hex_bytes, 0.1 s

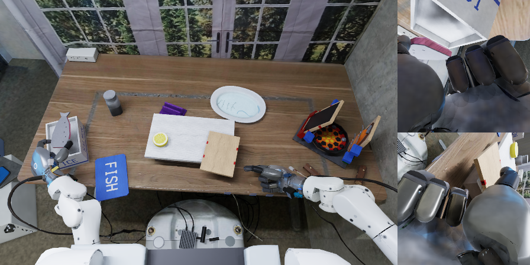R 186 869 340, -98 21 4, -21 -94 -25, 70, tips -66 -119 237, -66 -204 237, -25 -143 134, -4 -144 128, 9 -151 122. L -499 847 437, 7 71 70, -99 11 -1, 63, tips -91 122 225, -92 197 225, -40 140 131, -21 144 128, -4 149 121. Camera 986, 1 86 50, 100 -1 0

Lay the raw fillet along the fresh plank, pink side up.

7E08247ED81E8567223CA8008008008008008008008008008008008008008008008037FF7E089C7B88955C5800800800800800800800800800800800800800800800
